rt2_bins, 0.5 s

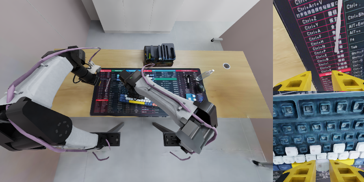R 281 34 59, -6 -5 -100, -14 -99 5, 16. L 364 318 100, -1 0 -100, -24 -97 0, 26. Camera 168 42 587, 27 -1 -96, 0 -100 1

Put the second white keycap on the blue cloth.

0 129 74 128 129 128 127 255 128 128 128 128 128 128 185
